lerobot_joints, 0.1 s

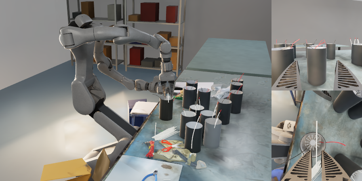R joints 16 13 -118 -56 46 -44 58, 533 131 175, 8 4 -100, 96 26 9, 31. L joints 103 24 -9 -70 -31 -33 -27, 545 413 110, 99 -14 0, -14 -99 0, 119. Camera 952 -1670 884, -32 88 -34, 94 34 0
{"right_j1.pos": 15.8, "right_j2.pos": 13.5, "right_j3.pos": -117.7, "right_j4.pos": -55.5, "right_j5.pos": 46.0, "right_j6.pos": -43.8, "right_j7.pos": 58.3, "right_grip.pos": 26, "left_j1.pos": 103.4, "left_j2.pos": 24.1, "left_j3.pos": -9.0, "left_j4.pos": -69.8, "left_j5.pos": -31.1, "left_j6.pos": -33.2, "left_j7.pos": -27.0, "left_grip.pos": 99}

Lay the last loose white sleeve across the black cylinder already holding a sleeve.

{"right_j1.pos": 20.2, "right_j2.pos": 7.3, "right_j3.pos": -116.8, "right_j4.pos": -64.7, "right_j5.pos": 47.9, "right_j6.pos": -45.2, "right_j7.pos": 57.8, "right_grip.pos": 27, "left_j1.pos": 103.4, "left_j2.pos": 24.1, "left_j3.pos": -9.0, "left_j4.pos": -69.8, "left_j5.pos": -31.1, "left_j6.pos": -33.2, "left_j7.pos": -27.0, "left_grip.pos": 100}
